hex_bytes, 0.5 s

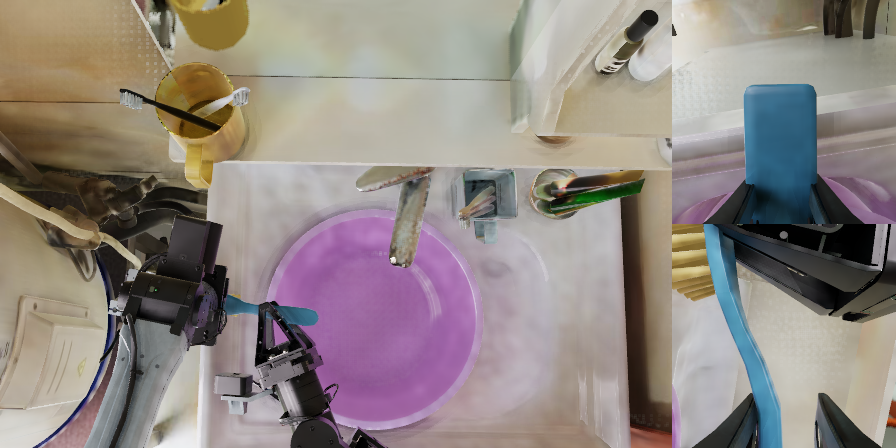R -94 1014 56, -37 0 93, -17 -98 -7, 30. L -183 1058 73, 2 100 8, 14 -8 99, 25. Camera 1139, -1 99 17, 100 1 0

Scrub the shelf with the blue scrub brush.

7FE7FF7FE8098007F4FFF80080080080580980BFFF
